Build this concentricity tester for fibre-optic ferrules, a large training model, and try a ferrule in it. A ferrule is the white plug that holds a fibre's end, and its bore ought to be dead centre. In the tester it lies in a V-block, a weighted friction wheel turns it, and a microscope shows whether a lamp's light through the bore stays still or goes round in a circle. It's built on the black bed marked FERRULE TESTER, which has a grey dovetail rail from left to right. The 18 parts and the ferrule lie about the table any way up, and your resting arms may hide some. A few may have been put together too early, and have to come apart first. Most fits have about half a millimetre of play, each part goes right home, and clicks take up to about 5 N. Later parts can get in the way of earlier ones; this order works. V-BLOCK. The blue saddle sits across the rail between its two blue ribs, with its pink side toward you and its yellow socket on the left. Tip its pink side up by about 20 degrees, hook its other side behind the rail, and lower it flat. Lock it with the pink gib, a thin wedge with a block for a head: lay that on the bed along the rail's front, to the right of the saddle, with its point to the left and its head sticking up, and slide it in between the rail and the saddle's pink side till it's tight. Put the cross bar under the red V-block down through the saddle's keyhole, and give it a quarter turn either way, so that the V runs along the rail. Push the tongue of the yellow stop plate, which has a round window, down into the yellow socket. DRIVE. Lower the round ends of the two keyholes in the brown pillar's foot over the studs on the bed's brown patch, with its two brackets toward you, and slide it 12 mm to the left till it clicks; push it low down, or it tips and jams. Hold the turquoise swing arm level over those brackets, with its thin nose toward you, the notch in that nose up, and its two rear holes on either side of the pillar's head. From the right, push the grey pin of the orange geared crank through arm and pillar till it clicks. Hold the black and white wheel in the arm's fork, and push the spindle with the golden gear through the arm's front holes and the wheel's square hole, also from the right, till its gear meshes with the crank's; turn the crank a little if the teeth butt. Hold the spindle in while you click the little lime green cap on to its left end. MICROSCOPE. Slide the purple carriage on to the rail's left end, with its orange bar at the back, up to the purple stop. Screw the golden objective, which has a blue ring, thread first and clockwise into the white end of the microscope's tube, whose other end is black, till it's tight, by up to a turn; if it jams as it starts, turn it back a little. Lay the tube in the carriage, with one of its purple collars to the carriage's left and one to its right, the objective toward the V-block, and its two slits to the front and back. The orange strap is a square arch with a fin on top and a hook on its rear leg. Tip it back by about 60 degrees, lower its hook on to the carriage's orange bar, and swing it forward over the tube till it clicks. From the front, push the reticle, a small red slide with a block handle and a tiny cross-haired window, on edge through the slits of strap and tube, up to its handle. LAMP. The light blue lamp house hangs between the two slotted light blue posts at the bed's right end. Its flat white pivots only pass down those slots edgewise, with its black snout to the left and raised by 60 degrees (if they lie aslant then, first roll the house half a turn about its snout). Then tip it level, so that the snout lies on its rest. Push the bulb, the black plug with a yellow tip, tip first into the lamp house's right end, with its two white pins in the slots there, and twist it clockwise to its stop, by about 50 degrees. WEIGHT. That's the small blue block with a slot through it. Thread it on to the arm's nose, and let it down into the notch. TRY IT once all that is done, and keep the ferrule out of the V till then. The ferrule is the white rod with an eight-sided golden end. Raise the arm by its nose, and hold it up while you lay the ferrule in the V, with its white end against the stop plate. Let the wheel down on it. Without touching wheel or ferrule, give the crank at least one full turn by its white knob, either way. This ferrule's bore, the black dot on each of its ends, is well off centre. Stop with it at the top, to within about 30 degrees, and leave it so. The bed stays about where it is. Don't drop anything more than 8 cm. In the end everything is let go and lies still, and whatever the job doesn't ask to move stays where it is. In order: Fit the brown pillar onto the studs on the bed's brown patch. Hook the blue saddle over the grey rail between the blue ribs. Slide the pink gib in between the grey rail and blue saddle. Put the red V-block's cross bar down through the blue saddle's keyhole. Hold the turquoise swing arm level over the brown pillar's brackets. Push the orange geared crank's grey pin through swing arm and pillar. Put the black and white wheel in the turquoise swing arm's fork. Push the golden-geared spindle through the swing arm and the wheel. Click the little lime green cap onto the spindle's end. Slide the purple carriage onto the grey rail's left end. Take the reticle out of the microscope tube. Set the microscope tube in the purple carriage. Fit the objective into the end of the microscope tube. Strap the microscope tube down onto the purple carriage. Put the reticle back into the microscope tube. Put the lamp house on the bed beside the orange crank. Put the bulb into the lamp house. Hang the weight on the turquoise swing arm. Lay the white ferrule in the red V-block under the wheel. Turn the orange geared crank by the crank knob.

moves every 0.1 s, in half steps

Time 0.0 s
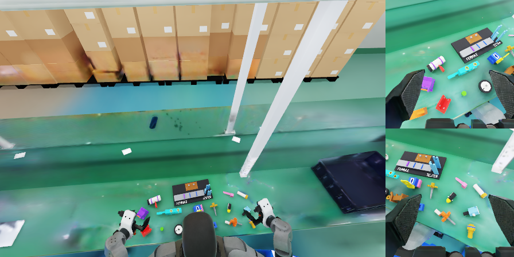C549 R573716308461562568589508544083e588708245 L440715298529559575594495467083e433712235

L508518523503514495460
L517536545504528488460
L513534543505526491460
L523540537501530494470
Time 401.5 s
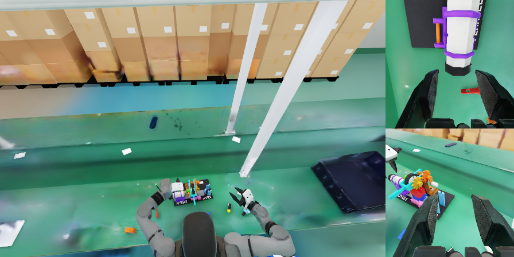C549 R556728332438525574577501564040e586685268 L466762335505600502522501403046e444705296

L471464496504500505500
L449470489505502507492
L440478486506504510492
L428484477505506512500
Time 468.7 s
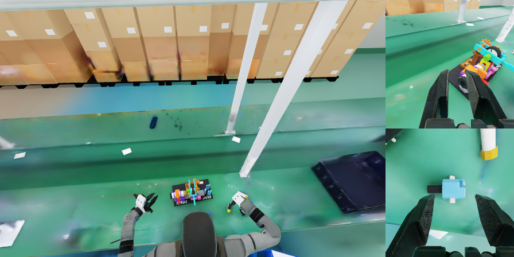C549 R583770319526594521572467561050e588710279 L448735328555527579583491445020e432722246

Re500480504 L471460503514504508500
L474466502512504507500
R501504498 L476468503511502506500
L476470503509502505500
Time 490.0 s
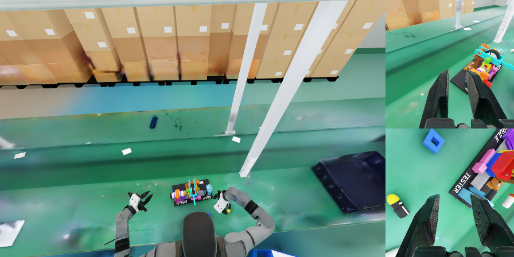C549 R536759325462592508425464555037e584710288 L443727328558523578580499440020e431720248

R560548498503476461500
R564542503503476461500
R565540506504476459500
R546524507504486472500
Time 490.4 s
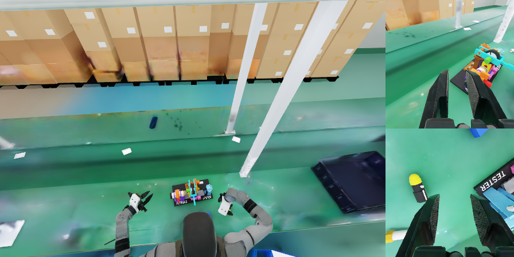C549 R547767324483598505411483542037e583711289 L443727328558523578580499440020e431720248

R542520507503488474500
R541516508502490476500
R544518510503488474500
R532510508502494483500
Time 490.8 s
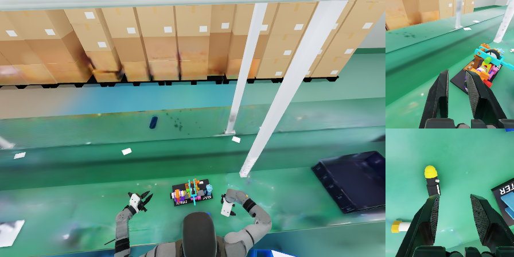C549 R552770324496600504406495535037e582711290 L443727328558523578580499440020e431720248

R527506510503494486500
R524504511502496488500
R526504512503496486500
R522504510502496488500
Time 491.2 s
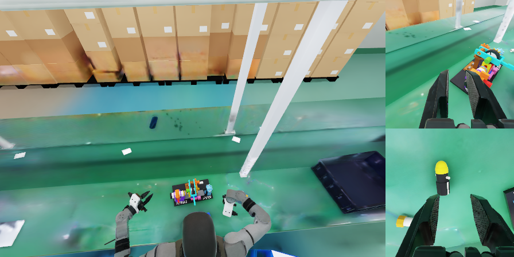C549 R556772324503600504405502531037e581711291 L443727328558523578580499440020e431720248

R519502510503496490500
R517500511502498492500
R517500511502498492500
R515500510502498492500
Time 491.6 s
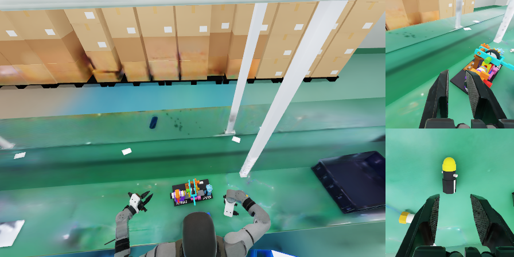C549 R558773325508600504404506527037e581712292 L443727328558523578580499440020e431720248

R514500508504500493500
R510498507
R504496509
R505496507
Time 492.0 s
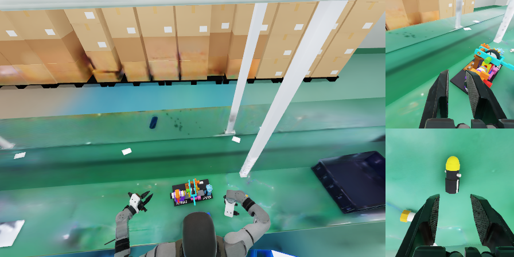C549 R559773325510599504404508526037e581712292 L443727328558523578580499440020e431720248

R505496507
R505496507
R503496506
R503496506
R503498504
hold
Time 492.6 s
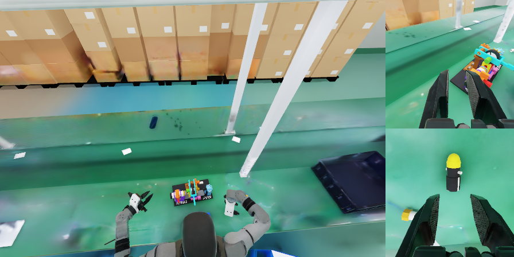C549 R560773326510599505404508527037e581712292 L443727328558523578580499440020e431720248

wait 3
R503516504
R506528506
R507530504
R505530498
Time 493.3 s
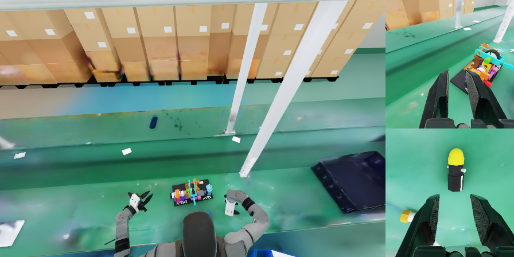C549 R561776327511599506405509529037e580713292 L443727328558523578580499440020e431720248

R504528497
R500528496
R500518496
R500516496
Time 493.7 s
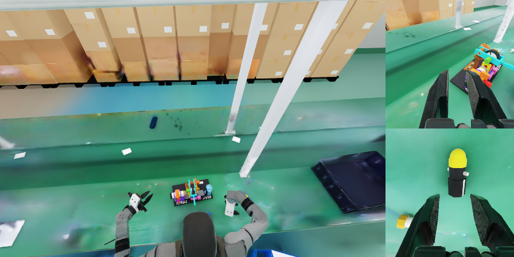C549 R562779327511599506405509529037e580715292 L443727328558523578580499440020e431720248

R500516496
R498520495
R498520495
R500518496
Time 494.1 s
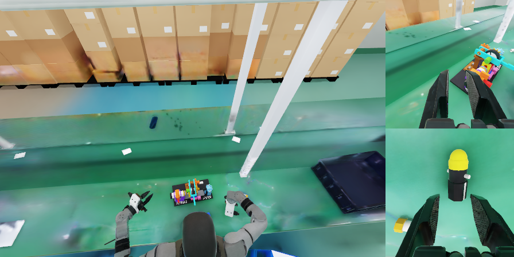C549 R562781327511599506405509529037e579716293 L443727328558523578580499440020e431720248

R500516496
R499512493496498498463
R498508492496498498463
R497506494498498499477
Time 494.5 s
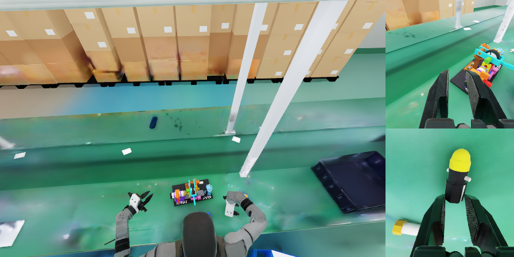C549 R562782328511599506405509528022e579716293 L443727328558523578580499440020e431720248

R495506493497498501479
R495506493497498501479
R497504494497498501479
R498504495
R498504495
R498504495
R498504495
R498504495
R498504495
R498504495
R498504495
R499500497500500500514
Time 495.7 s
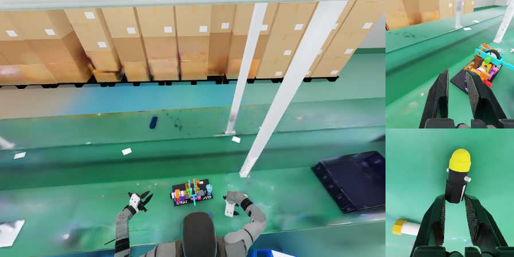C549 R562783328512599506405510528022e579716293 L443727328558523578580499440020e431720248

R500498500500500500509
R500496500500500500507
R502490505
R501490503
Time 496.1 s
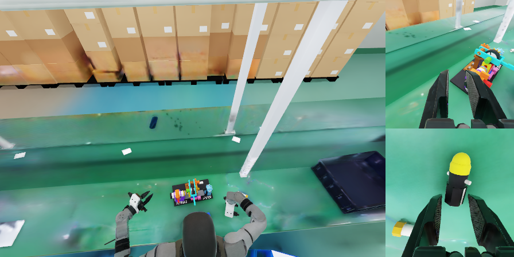C549 R562783327512599505404510527031e579716293 L443727328558523578580499440020e431720248

R499490497
R498492495
R499492497
R500492504
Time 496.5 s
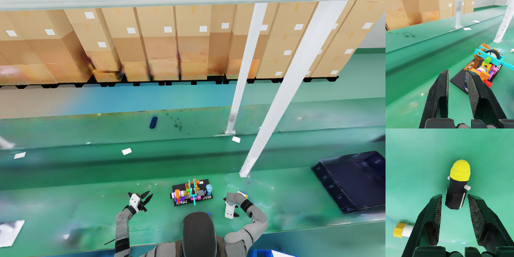C549 R562783325512599505404510526031e580716292 L443727328558523578580499440020e431720248

R502492505502502501470
R502494505502502501470
R502494505502502501479
R502494505502502501479
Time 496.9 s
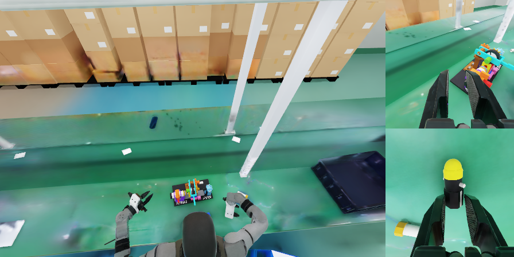C549 R562782325511599506404509527022e580716292 L443727328558523578580499440020e431720248

R502496505502502501479
R501496503
R501498503
hold
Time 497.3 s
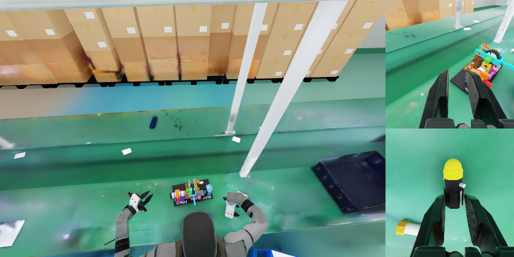C549 R562782326511599506404509528022e580715292 L443727328558523578580499440020e431720248

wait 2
R500486500
R501470498
R501456503503504504490
R498452508507510508490
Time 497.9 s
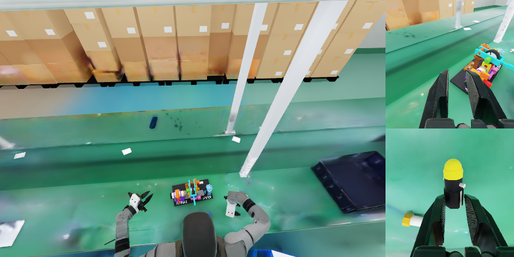C549 R563776326511599507405508530022e581713291 L443727328558523578580499440020e431720248

R490462522514520517490
R484474534520528522490
R478484541522532526490
R475484543522534526490
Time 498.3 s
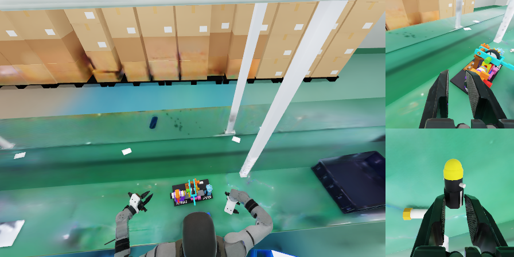C549 R560772332502599517410494544022e583711289 L443727328558523578580499440020e431720248

R473484542522534526490
R473484542524534527490
R472488539523534528490
R471488537522534527490
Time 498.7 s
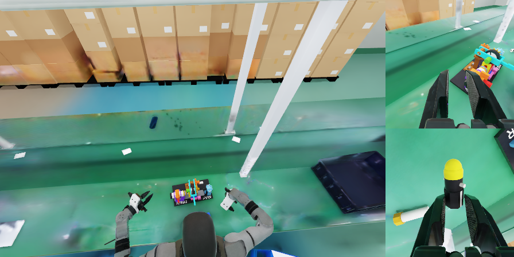C549 R556770338492595530423475559022e584712287 L443727328558523578580499440020e431720248

R476490532521536529490
R480490528521536529490
R487492525520536527490
R488492526520536527490
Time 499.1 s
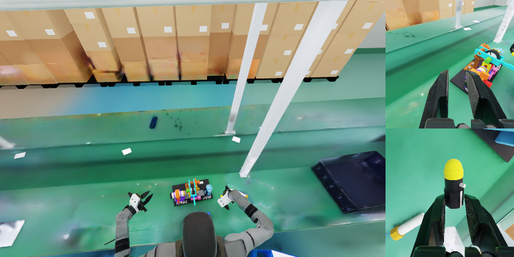C549 R553770342485589543443457570022e584715285 L443727328558523578580499440020e431720248

R491492525521538525490
R496492525523538524490
R492490528525538520490
R493488530525538520490
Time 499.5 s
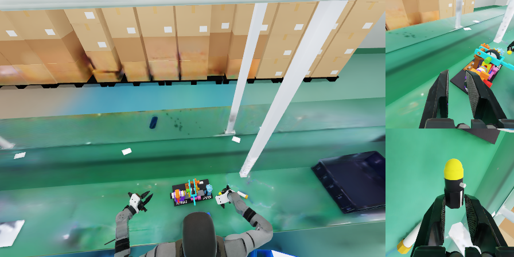C549 R552769346485581556466442574022e583720283 L443727328558523578580499440020e431720248

R485484533525536518490
R486484531520532513490
R484484525518524509490
R487486520512516507490
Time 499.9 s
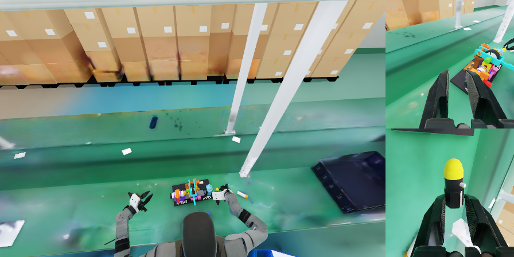C549 R549768350489574566485433573022e580725284 L443727328558523578580499440020e431720248

R487488516511512506490
R486488513509508505490
R491492509506504501490
R488492505
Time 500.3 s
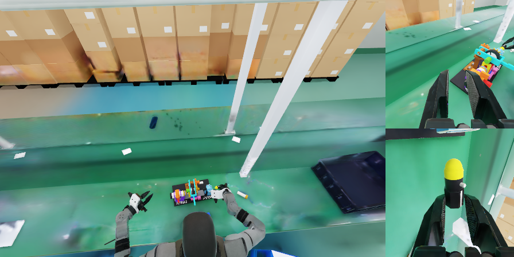C549 R547767352490572569491431571022e578727285 L443727328558523578580499440020e431720248

R485494503504500500490
R483496502
R483496502
R487494502
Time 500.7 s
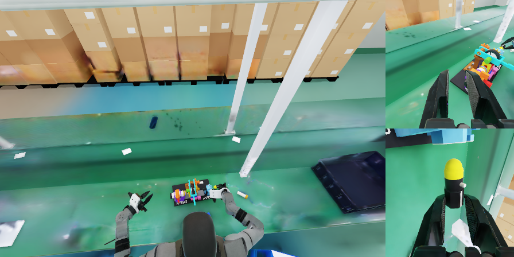C549 R545766352490572569492430571022e577728286 L443727328558523578580499440020e431720248

R491496500
R494496499
R495496502
R495496502
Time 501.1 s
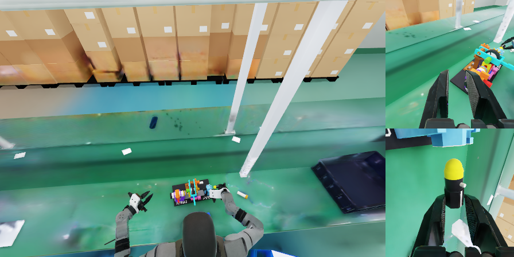C549 R545766352491572569492430571022e577728286 L443727328558523578580499440020e431720248

R495496502
R497498501
hold
hold
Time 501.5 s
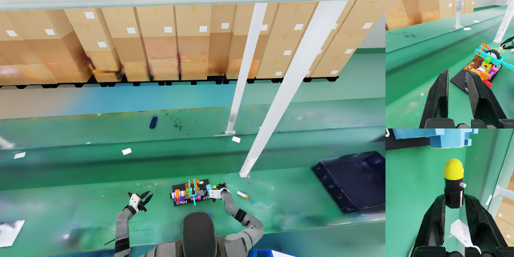C549 R545766352491571570491429570022e577728286 L443727328558523578580499440020e431720248

hold
hold
R495500497
R490498497
R490498497501500498490
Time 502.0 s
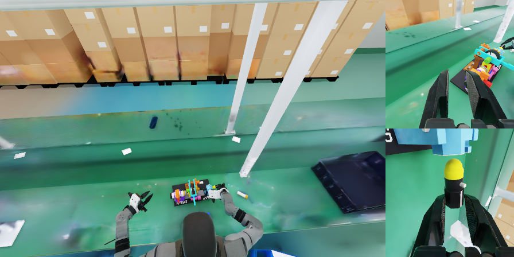C549 R543766352490571570491429570022e576728286 L443727328558523578580499440020e431720248

R492498498
R490500497
R490498497501500498490
R494498499
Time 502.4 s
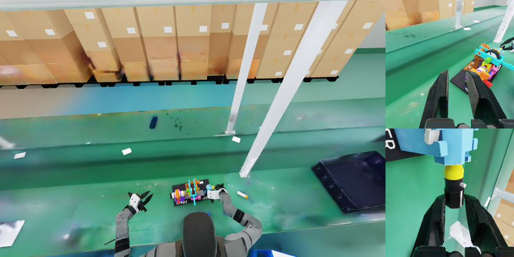C549 R542766352491570570490429570022e576729287 L443727328558523578580499440020e431720248

hold
hold
hold
R497498501
R496500500
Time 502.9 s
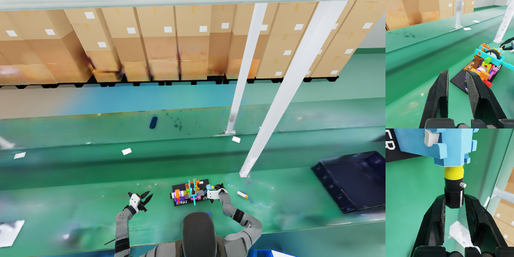C549 R541766352491570571490429570022e575729287 L443727328558523578580499440020e431720248

R492500498
R490500497
R488500498
R488500498
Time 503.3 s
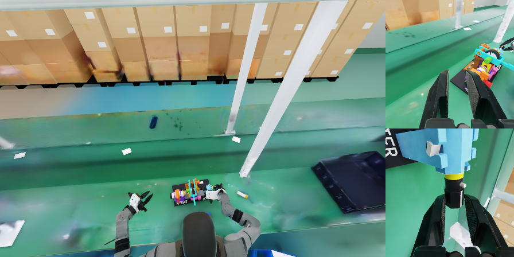C549 R540766351491570570490429570022e574729288 L443727328558523578580499440020e431720248

R488500498
R488500498
R488500498
R488500498
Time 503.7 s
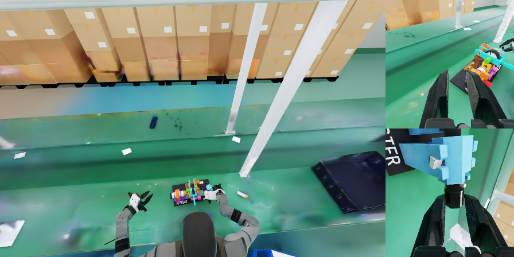C549 R537766351491570570490429570022e573730289 L443727328558523578580499440020e431720248

R488498498
R486498497
R486498497
R486500497
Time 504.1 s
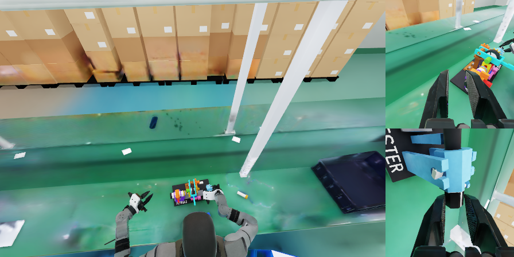C549 R535766350491571570490429570022e572730290 L443727328558523578580499440020e431720248

R486500497502498501490
R488500498
R491498500
R492498498
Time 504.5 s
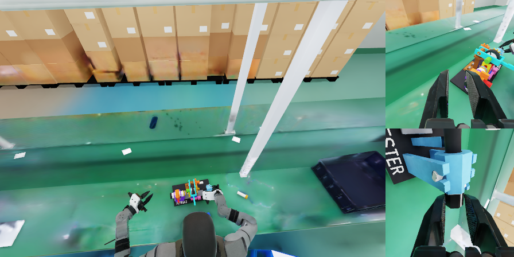C549 R535766350492570571491429570022e571730291 L443727328558523578580499440020e431720248

R492498498
R491498500
R491498500
R491498500
R494498499
R494498499
R494498499
R496500500486498497490
R499500502472498494490
R500502500459500492490
R500504500457500491490
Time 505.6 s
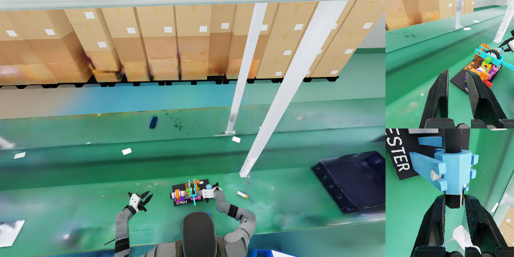C549 R535766350495581558487442580022e570727296 L443727328558523578580499440020e431720248

R500504500456500492490
R500502500456500492490
R501502498456502492490
R504504497456504492490
